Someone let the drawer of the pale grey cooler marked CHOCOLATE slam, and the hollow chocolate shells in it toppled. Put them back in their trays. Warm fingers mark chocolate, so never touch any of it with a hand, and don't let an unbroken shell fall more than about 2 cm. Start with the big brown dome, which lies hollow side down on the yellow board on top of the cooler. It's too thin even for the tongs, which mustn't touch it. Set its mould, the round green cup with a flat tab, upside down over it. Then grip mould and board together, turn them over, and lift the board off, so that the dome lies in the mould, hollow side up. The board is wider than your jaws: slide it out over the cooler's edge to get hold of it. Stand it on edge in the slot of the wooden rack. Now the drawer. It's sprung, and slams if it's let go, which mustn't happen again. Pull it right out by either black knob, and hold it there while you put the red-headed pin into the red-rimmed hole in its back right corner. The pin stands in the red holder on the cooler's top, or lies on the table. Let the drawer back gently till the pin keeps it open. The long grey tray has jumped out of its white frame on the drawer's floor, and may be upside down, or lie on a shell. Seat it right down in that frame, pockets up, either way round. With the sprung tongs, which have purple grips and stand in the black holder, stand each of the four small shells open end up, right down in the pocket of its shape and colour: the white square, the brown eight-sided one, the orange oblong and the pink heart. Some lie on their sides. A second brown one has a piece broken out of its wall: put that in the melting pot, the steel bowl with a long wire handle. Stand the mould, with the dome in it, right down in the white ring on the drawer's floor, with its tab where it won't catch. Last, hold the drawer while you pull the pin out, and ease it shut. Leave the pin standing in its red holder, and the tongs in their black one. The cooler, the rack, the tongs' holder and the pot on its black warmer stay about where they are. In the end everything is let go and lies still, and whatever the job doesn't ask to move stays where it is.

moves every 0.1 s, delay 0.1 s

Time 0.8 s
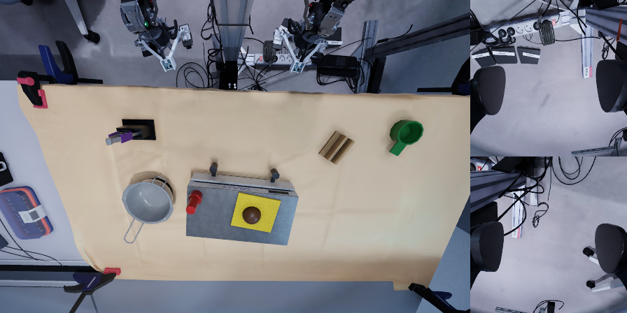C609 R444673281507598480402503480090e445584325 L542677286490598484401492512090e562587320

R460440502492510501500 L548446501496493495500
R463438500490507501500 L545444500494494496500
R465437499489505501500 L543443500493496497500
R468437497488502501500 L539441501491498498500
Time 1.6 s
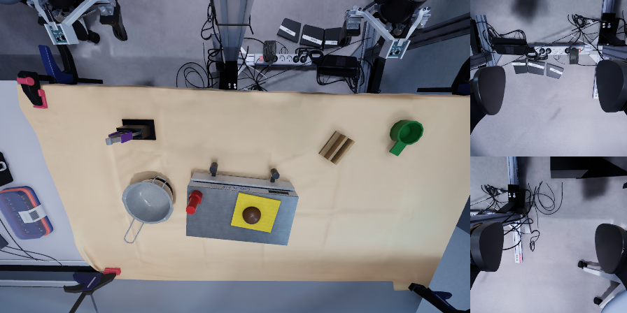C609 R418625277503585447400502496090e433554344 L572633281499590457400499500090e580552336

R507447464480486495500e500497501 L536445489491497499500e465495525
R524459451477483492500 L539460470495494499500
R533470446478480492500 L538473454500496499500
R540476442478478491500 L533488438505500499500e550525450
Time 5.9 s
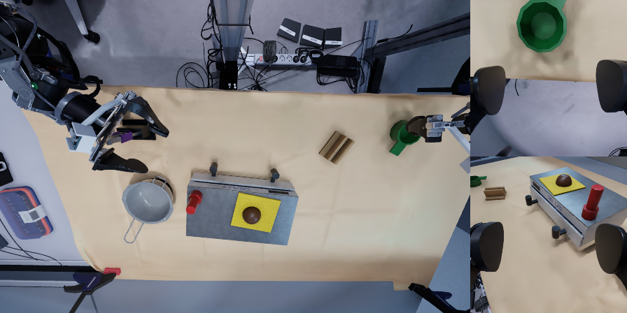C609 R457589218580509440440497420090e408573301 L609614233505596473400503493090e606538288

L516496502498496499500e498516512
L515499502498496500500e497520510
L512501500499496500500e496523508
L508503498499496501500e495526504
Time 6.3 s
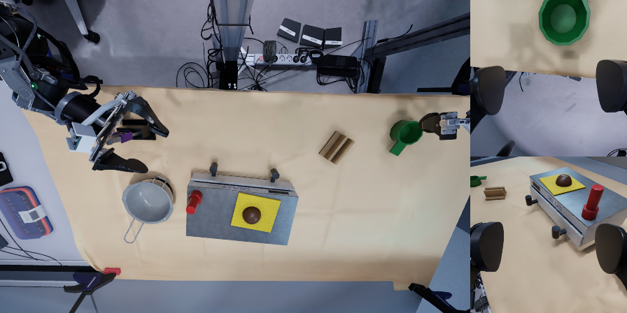C609 R457589218580509440440497420090e408573301 L615613236508596474401505489090e605544292

L503504493498497502500e494528500
L500505490499498503500e493529495
L496507486500500504500e492529490
L493505481499501503500e492527485
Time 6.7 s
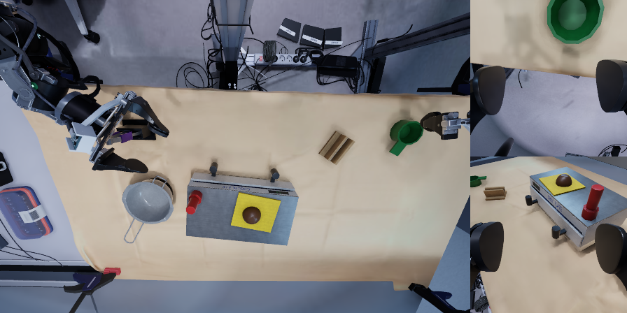C609 R457589218580509440440497420090e408573301 L617615236507597478401504486090e603553291

L490503477498501503500e491524483
L489502477499502503500e492521481
L490501478499503502500e492517480
L491499479499503501500e493513482
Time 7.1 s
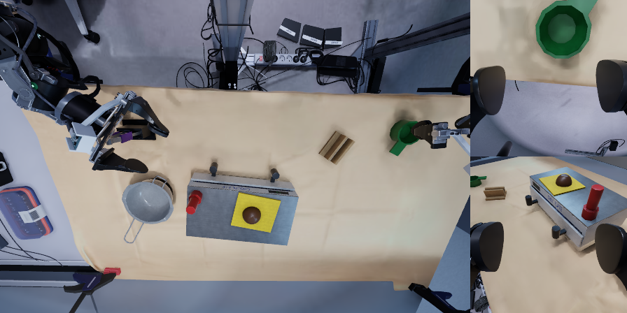C609 R457589218580509440440497420090e408573301 L615617230503598479401501489090e600562286

L492498483e495509485
L494499488e497506490
L498500493e498503495
L500500497
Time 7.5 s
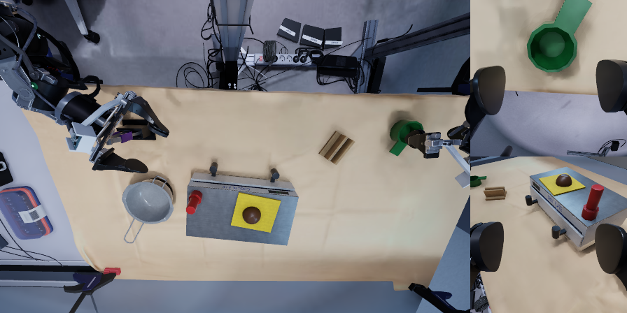C609 R457589218580509440440497420090e408573301 L613616225502598478400500491090e599565282

L500500499
hold
hold
R505498500504500498500 L499510499
R510496500508500497500 L499519499
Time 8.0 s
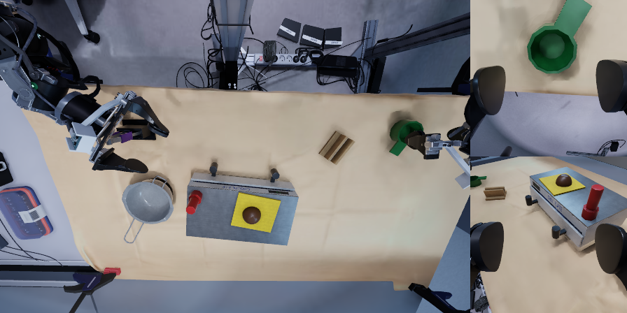C609 R457590218580510440440498420090e408572300 L613617225502598479400500490090e598565281

R521491500514499494500e485484484 L496530499
R529487500519498491500e484484478 L496534498499501501500
R537484502523496490500 L495530498
R540481500524497489500 L496523498
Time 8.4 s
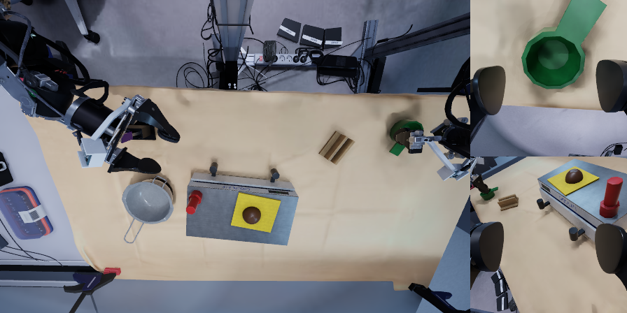C609 R466587217580516442440524423090e404569295 L613627225503598479400501491090e596569279

R542479499525497488500 L497511497
R542478498524497487500 L498504498
R543476498524497486500 L500500498499500500460
R544476499524498486500 L500500499500500500460
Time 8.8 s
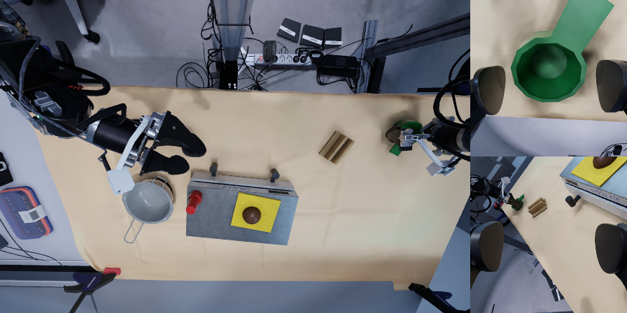C609 R480583217583526452446559440090e408574284 L612632225502598479400500491083e594572278

R545471497522500481500 L500491499500500500474
R543472498520499482500e564536471 L500482499499500500485
R535477497516499486500 L493466497496502502485
R528481498513499489500 L491454498493503503485
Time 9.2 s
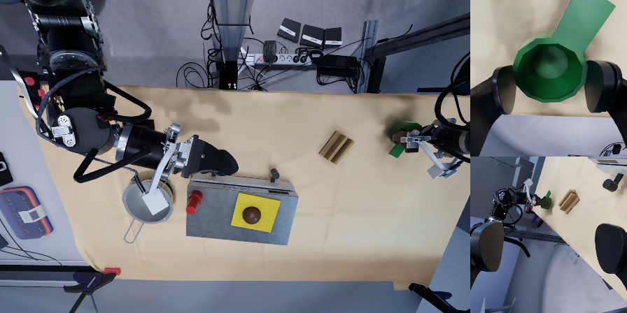C609 R495577217588526460459584465090e430591275 L610628224500597477400498492066e595570280

R520488500509499493500 L475460499485508507490e515474533
R515491501506498495500e529508491 L462471501479512511490e509482541
R508495501503498497500e527508496 L453480508479514513490
R504494498501500497500 L450484510480513514490
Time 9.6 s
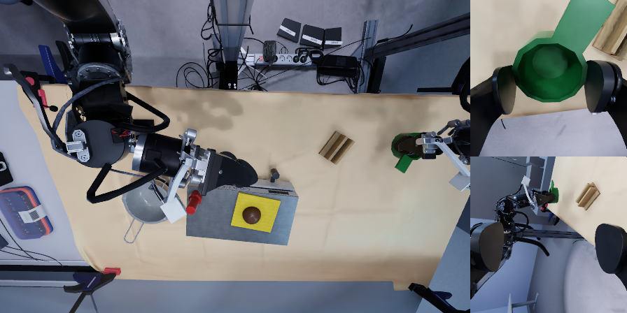C609 R502574217590525465466591475090e440594270 L599612221484587454401485507066e599565291

R501497499 L448485508479513516490
Re512503501 L446484505478513517490
Re514504501 L447482502477511517490e474529522
R502497500 L447479501476511517490e472530517
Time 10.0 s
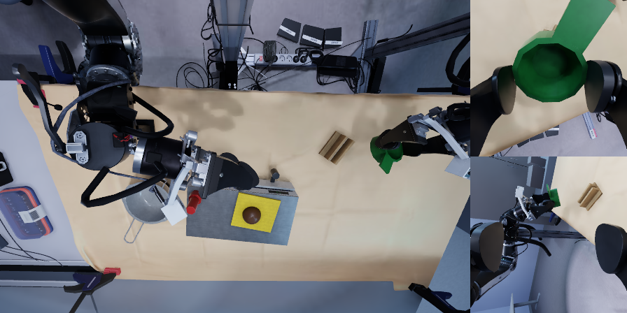C609 R502573216590524465466591476090e444596269 L580605223457564436410472533066e593570302

L447477499475511518490
L448477499475512517490
L448477498475512517490
L447474496475512518490e502499497
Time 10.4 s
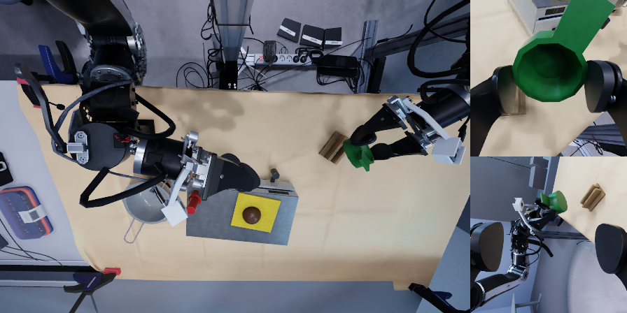C609 R502572216591523465468591476090e446596269 L560598224434528431425469559066e584580306

L448474497475512517490
L448478502476515514490
L448479502477516514490
L450475498475514515490
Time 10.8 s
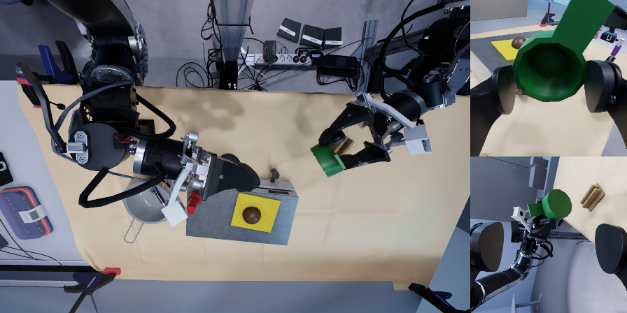C609 R502572216591523465467591476090e446596269 L540591223421487441444479580065e584581302

L452473496475513515490
L453473496477512516490e477524462
L461477496480510514490
L468480496483508511490
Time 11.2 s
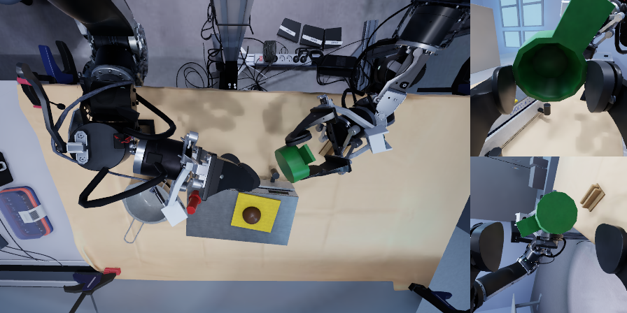C609 R502572216591523465467591476090e446596269 L522584223417457465462497593066e579588289

L478484496488505509490e490506474
L484488497492504507490e499499478
L493494498496502502490
L500496498
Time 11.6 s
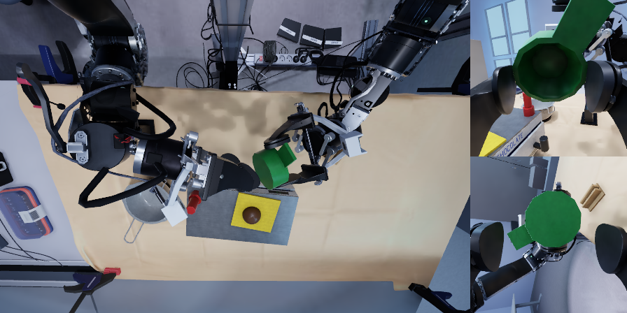C609 R502572216591523465467591476090e446596269 L513580222420444478469507595066e574591281

L502498499
hold
hold
L502499500
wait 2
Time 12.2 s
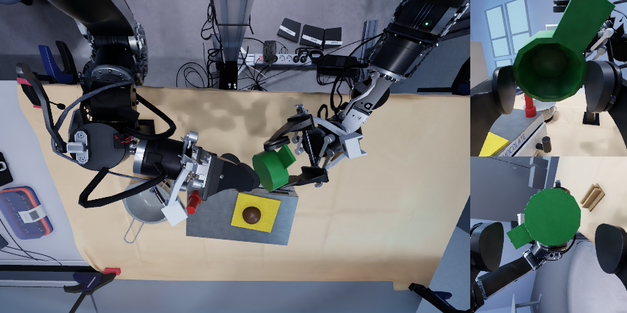C609 R502572216591523465467591476090e447596269 L513580221420444478469508595066e575591280

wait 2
R506503502501501499500
R513506503502503498500
R520507502502502498500
R524506499 Le512491492
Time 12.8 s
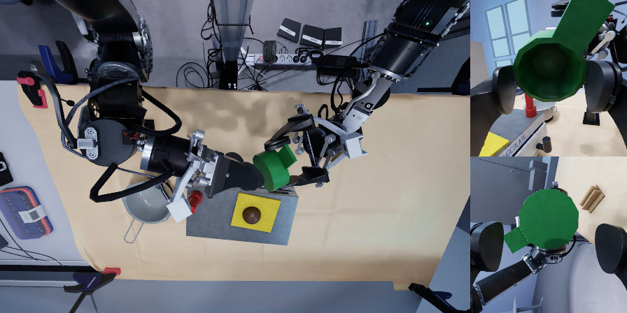C609 R505574216590523462467592478090e449597271 L513580221420444478468508595066e575591280

R520504497 Le515489490
R516503497
R509501498 L501498498
R504499499
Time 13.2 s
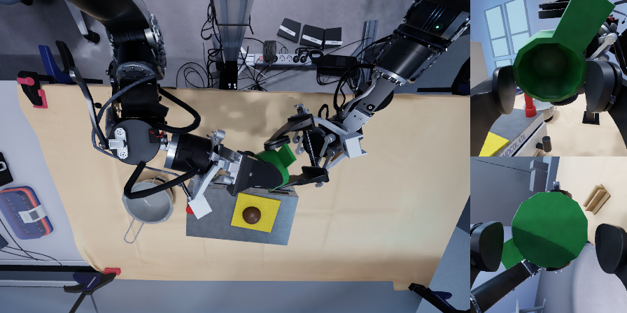C609 R511576216590523463468593480090e454598271 L513580222420445478469509595066e578589278

R501499499500500500464
R501499499500500500464
R501499499500500500478
R501500499500500500488
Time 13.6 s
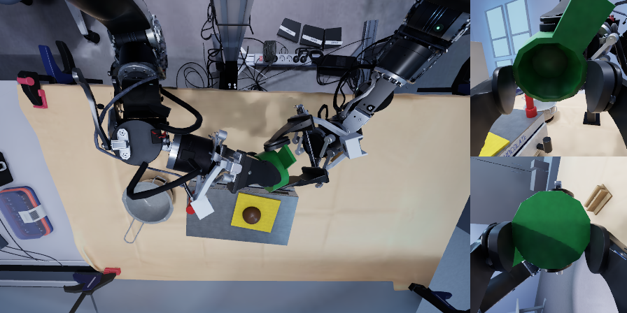C609 R512576216590522463469593479066e454598271 L513580221420444478468508594066e578588278

R501500499500500500488
R500500499500500500488
L500500500500501500524
L500500501500501500524
